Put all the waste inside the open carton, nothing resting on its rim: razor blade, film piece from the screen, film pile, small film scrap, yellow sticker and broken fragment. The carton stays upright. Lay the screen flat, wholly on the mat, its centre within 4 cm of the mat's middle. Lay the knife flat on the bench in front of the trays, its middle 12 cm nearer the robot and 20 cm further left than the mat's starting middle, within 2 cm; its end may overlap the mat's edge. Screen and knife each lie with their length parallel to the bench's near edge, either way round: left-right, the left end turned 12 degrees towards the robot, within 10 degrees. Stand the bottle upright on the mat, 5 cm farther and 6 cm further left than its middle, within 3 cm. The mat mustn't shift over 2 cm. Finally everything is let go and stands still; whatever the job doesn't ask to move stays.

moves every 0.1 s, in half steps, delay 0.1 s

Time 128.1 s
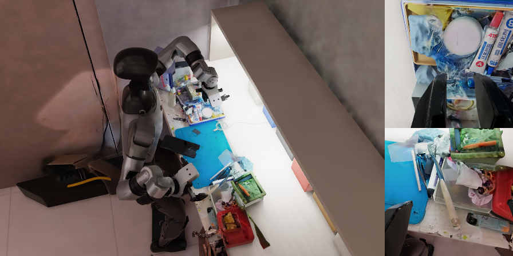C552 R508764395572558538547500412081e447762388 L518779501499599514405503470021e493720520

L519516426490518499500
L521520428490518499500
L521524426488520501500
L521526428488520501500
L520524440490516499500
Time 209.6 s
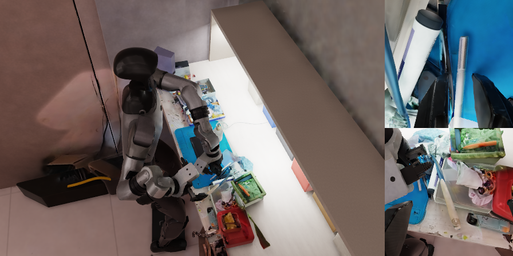C552 R508764395572558538547500412081e447762388 L524798426515597482434523571019e499731469

L500500500500500500500
L498500500
L496498500
hold
hold
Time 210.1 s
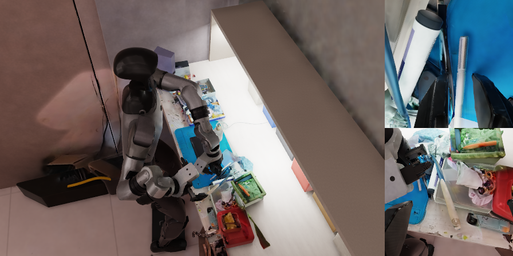C552 R508764395572558538547500412081e447762388 L524798426515597482434524572018e499731469

L496500498500500502482
L498502500500500502482
L498500498500500500494
L498500498500500500495
L498502498500500500495
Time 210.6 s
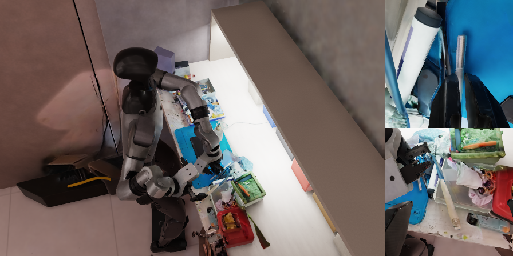C552 R508764395572558538547500412081e447762388 L524798426516597483434523571005e499731470

L498500496500502500495
hold
L500492500493502507495
L498486504487504515495
L497476506478508524495
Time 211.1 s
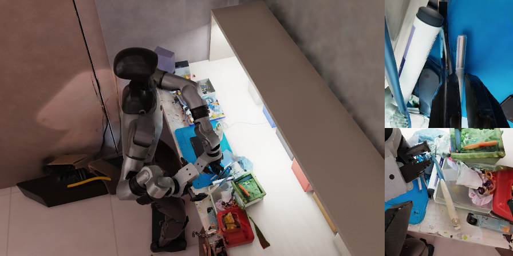C552 R508764395572558538547500412081e447762388 L524797426514597481434524571005e499731471

L490472505473512531495
L488466503469514535495
L486464499467516535495
L481462492469514531495
L474464484471514529495
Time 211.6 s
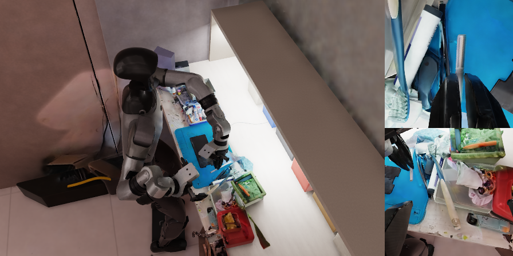C552 R508764395572558538547500412081e447762388 L523791429488591460434522571005e503731481

L451472470480508520495
L436482462491500509495
L420486483506492501495
L416488508514484499495e498450520
L418490526518482500495e498458522
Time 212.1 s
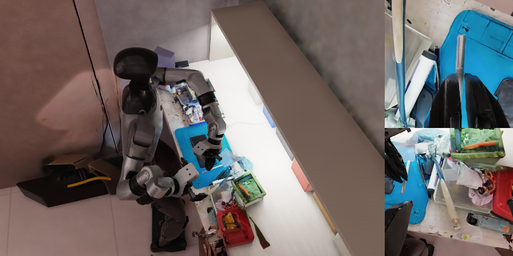C552 R508764395572558538547500412081e447762388 L513788425483588456433522570005e504728483

L432492543520478504495
L443488558525474508495
L464492548519480508495
L467492551519480512495
L469492559521476514495
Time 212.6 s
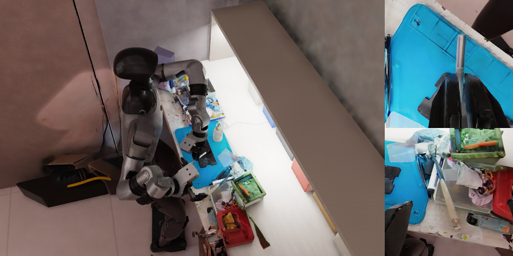C552 R508764395572558538547500412081e447762388 L503786435488594468421510561005e503720488

L474492549517480510495
L469494551517480512495
L470492561520478516495
L475492551517482512495e499498528
L471494553518482516495e499502528
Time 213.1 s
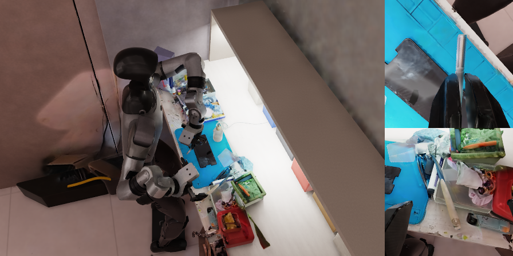C552 R508764395572558538547500412081e447762388 L498784449484597481411494545005e501716494

L468492561520480518495
L475492555515482515495
L469494557518482516495
L468494565520480520495
L473496559518482516495
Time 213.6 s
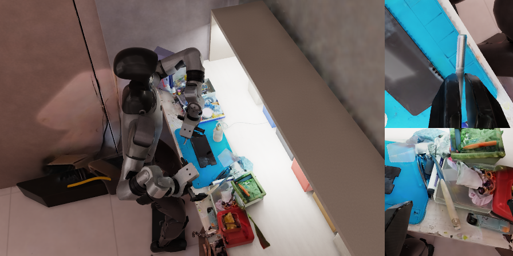C552 R508764395572558538547500412081e447762388 L494783462476597490406480528005e500715501

L470500561515480515495e492510541
L468504567515474513495e489514553
L471502557511476511495
L471508555511474505495
L470516563510468501495
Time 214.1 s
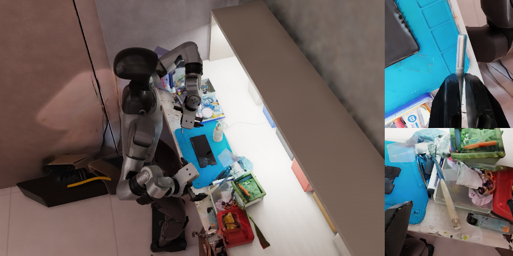C552 R508764395572558538547500412081e447762388 L490783473471596494404472510005e497716510

L465522576512460501495
L461524576512458501495
L462530568510466503495
L465532556508474503495
L474530541506484503495
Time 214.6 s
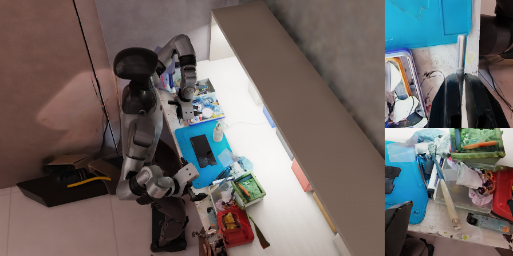C552 R508764395572558538547500412081e447762388 L486788488476597492406475478005e490718522

L483528528504490502495
L488528521
L489524515
L491520511502502502495
L489518507
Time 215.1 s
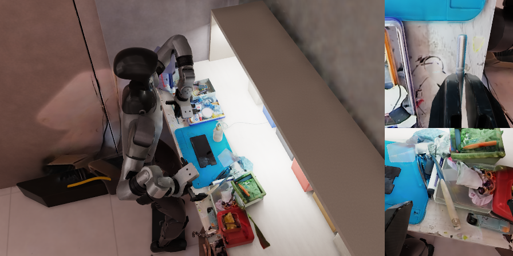C552 R508764395572558538547500412081e447762388 L483793494477597493408475470005e487722527

L491518507e499522508
L491518507e497522508
L496512504
L498508502
L496508502
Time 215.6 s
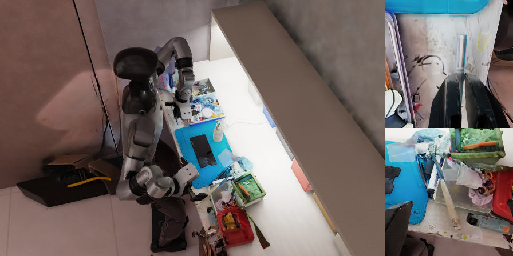C552 R508764395572558538547500412081e447762388 L483796495476597493408475470005e487725528

L494506501
L492504499
L490502499
L490502499
L490502499
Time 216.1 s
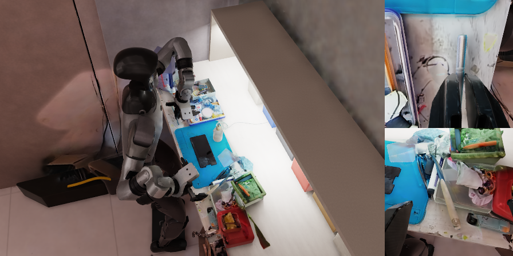C552 R508764395572558538547500412081e447762388 L483797495477597493408476470005e487725528

L492502499
L494500499
hold
hold
hold
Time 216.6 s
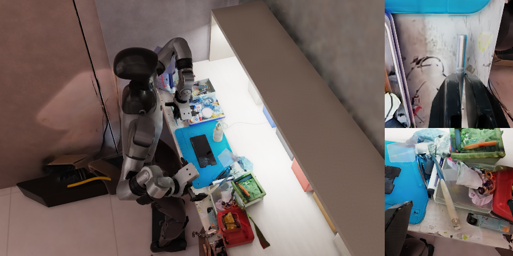C552 R508764395572558538547500412081e447762388 L482797495476597493408475471005e487726528

hold
L500500500500498500520
L500500500500498500520
L500500500500498500515
hold
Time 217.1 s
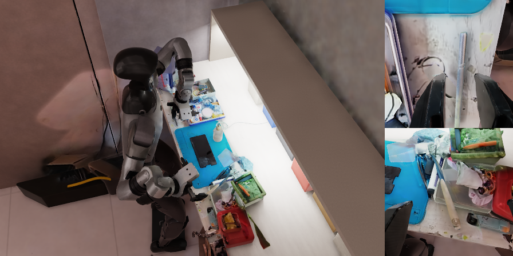C552 R508764395572558538547500412081e447762388 L483797495476597493408475471023e487726528

hold
hold
hold
L506472503
L515442507
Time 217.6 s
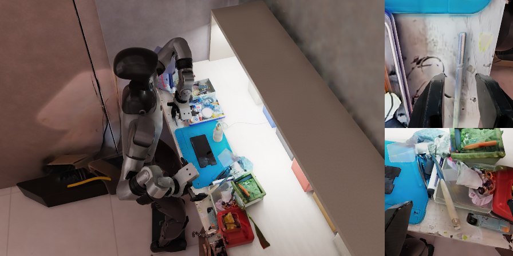C552 R508764395572558538547500412081e447762388 L483797495476597493408475470024e486725528

L519422506
L514418505
L506448503
L502476502
L502496500
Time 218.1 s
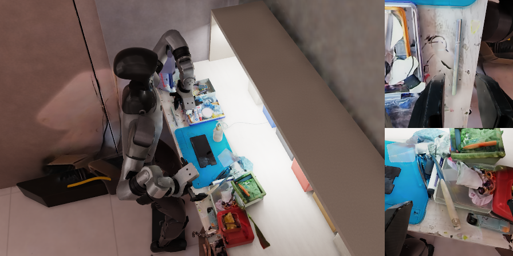C552 R508764395572558538547500412081e447762388 L485783496476597493408475470024e481717529

L506498499
L506498499
L506498499
L506498499
L504500500
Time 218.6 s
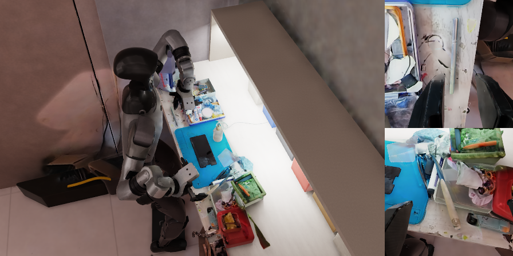C552 R508764395572558538547500412081e447762388 L485783496475596493408474470024e481717529

hold
hold
hold
hold
hold
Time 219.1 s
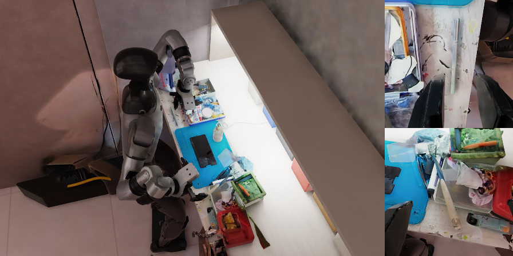C552 R508764395572558538547500412081e447762388 L485783496475597493408474470024e481717529

hold
hold
hold
hold
hold
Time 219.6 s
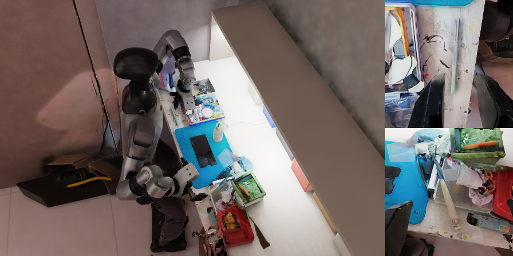C552 R508764395572558538547500412081e447762388 L485783496475597493408474470024e481717529

hold
hold
hold
hold
hold
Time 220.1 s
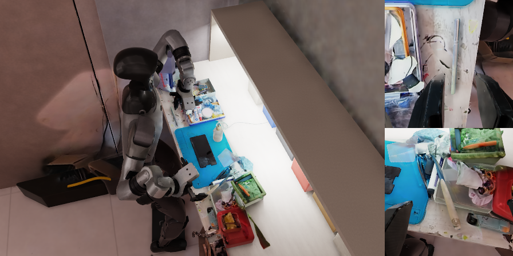C552 R508764395572558538547500412081e447762388 L485783496475597493408474470024e481717529

done
